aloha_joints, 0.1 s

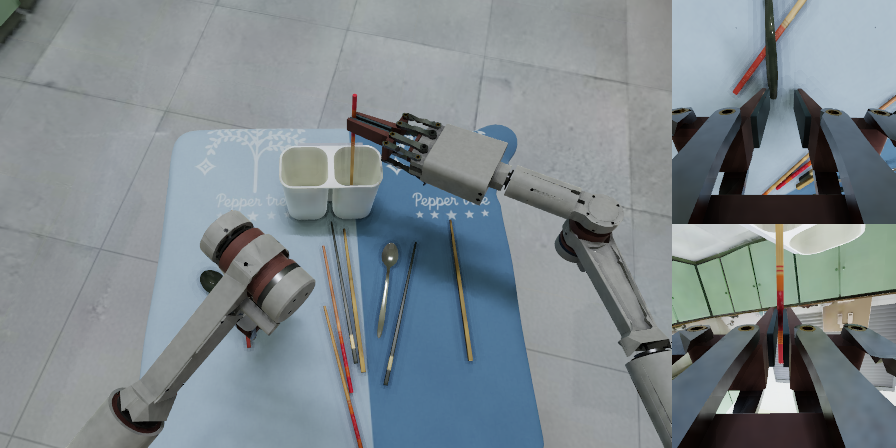R joints 139 -106 -76 -32 66 52 93, 743 85 195, 51 85 -14, -84 53 15, 5. L joints -116 -88 131 -92 -20 110 -95, 517 219 36, 0 -1 -100, 77 -64 0, 23. Camera 370 145 718, 40 -4 -92, -4 -100 3
[-2.031, -1.536, 2.282, -1.612, -0.355, 1.925, -1.658, 0.29, 2.432, -1.847, -1.324, -0.563, 1.148, 0.913, 1.629, 0.06]

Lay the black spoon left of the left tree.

[-2.018, -1.525, 2.276, -1.602, -0.351, 1.905, -1.655, 0.31, 2.430, -1.850, -1.326, -0.566, 1.144, 0.909, 1.634, 0.00]
